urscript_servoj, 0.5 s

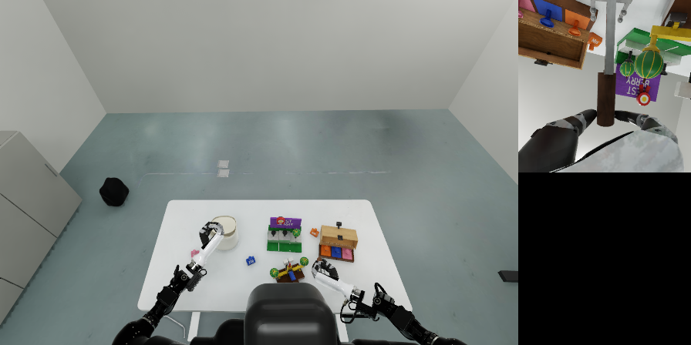R joints -1 -67 55 116 129 -16 -21, 355 -210 123, 94 5 -33, -12 97 -20, 19, tips -25 137 199, -32 175 214, -39 127 163, -60 130 156, -81 134 150. L joints -16 40 -55 -91 -129 4 35, 491 241 236, 97 22 5, 21 -96 17, 0, tips 29 123 188, 30 160 196, 37 127 148, 58 132 141, 79 136 135. Camera -72 22 1126, 69 1 -73, -2 -100 -3
servoj([-0.0166, -1.1683, 0.9611, 2.0303, 2.2594, -0.2862, -0.3605]) # right
rq_move(202) # right
set_thumb([-0.025, 0.137, 0.199]) # right
set_index([-0.032, 0.175, 0.214]) # right
set_middle([-0.039, 0.127, 0.163]) # right
set_ring([-0.060, 0.130, 0.156]) # right
set_little([-0.081, 0.134, 0.150]) # right
servoj([-0.2710, 0.6968, -0.9529, -1.5847, -2.2495, 0.0668, 0.6075]) # left
rq_move(255) # left
set_thumb([0.029, 0.123, 0.188]) # left
set_index([0.030, 0.160, 0.196]) # left
set_middle([0.037, 0.127, 0.148]) # left
set_ring([0.058, 0.132, 0.141]) # left
set_little([0.079, 0.136, 0.135]) # left

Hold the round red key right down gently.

servoj([0.0818, -1.1500, 0.9082, 1.9649, 2.2646, -0.3103, -0.3312]) # right
rq_move(255) # right
set_thumb([-0.025, 0.136, 0.200]) # right
set_index([-0.032, 0.174, 0.214]) # right
